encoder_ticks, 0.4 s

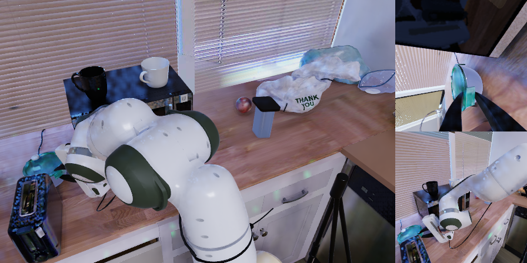R joints 20 21 2 -113 135 158 -12, 677 288 78, 68 58 -45, -35 -29 -89, 27. Camera -191 181 848, 71 -34 -62, -43 -90 0
2280,2287,2072,763,3585,3843,1906,27

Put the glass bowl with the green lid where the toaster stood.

2287,2298,2062,761,3638,3815,1856,0
